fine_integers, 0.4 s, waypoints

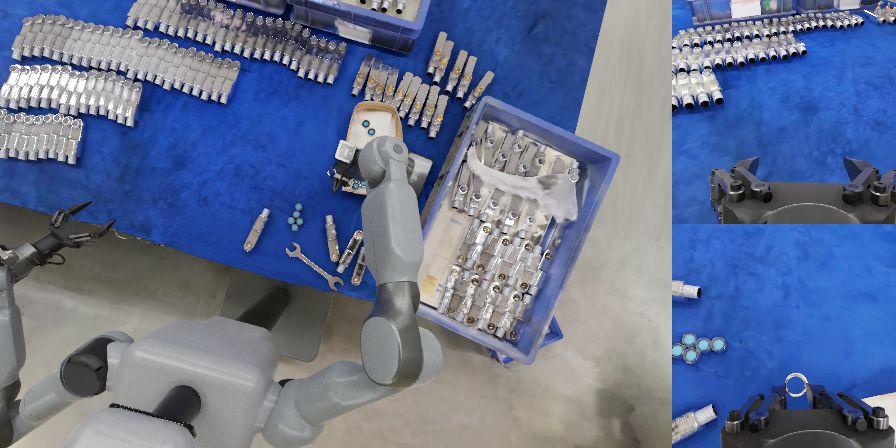R 573 -154 119, 0 36 -93, 100 -4 -2, 23. L 292 450 120, 75 -32 -58, -37 -93 3, 89. Camera 398 -209 1053, 4 1 -100, 26 -97 0
57323,-15399,11944,-20658,-19708,-3659,2276,29194,44996,12032,25818,-4799,13176,8940

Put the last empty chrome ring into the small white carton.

66606,-20501,8931,-21403,-19494,-3828,0,29194,44996,12032,25818,-4799,13176,8940
